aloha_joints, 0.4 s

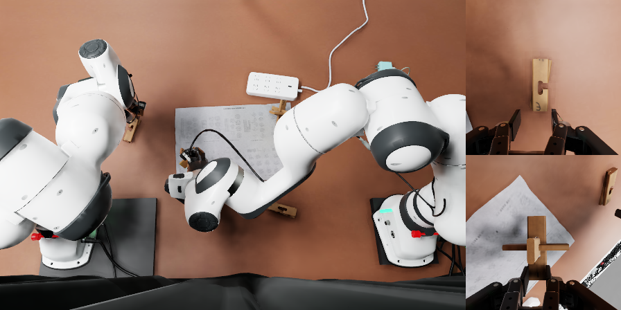R joints 59 42 32 -103 -84 113 2, 194 124 89, 73 10 -68, 43 70 57, 27. L joints 57 -37 -95 -153 -64 136 -150, 345 361 67, -1 0 -100, 22 98 0, 46. Camera -165 29 1102, 33 -1 -94, -1 -100 1
[1.001, -0.652, -1.660, -2.662, -1.120, 2.372, -2.615, 0.52, 1.025, 0.730, 0.564, -1.795, -1.465, 1.975, 0.040, 0.30]

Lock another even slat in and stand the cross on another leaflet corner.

[1.051, -0.649, -1.714, -2.656, -1.156, 2.399, -2.560, 0.52, 1.056, 0.781, 0.543, -1.773, -1.523, 1.983, 0.071, 0.00]
